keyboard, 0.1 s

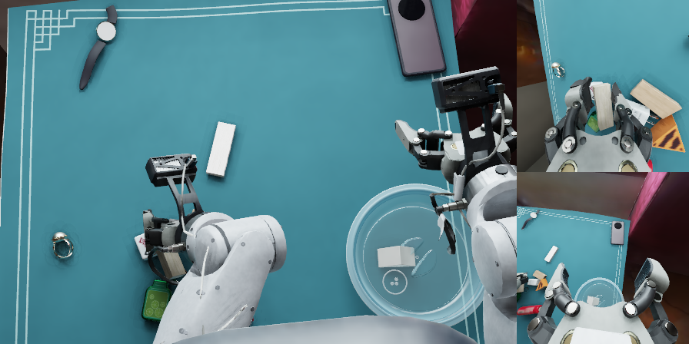R 238 808 293, -15 56 82, 98 -3 21, 121. L -155 1054 187, -54 80 26, 84 48 25, 31. Camera 1092, 0 97 26, 100 0 0

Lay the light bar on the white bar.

L> r4 s1 x31
